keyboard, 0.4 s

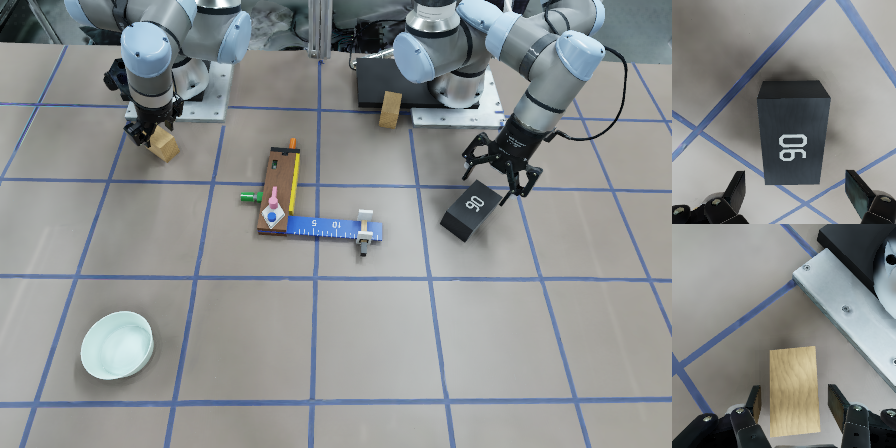R -380 745 667, -28 94 21, 60 0 80, 64. L 340 702 500, -24 94 -25, 73 0 -68, 88. Camera 803, 4 86 51, 100 -5 0

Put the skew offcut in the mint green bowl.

R> f3
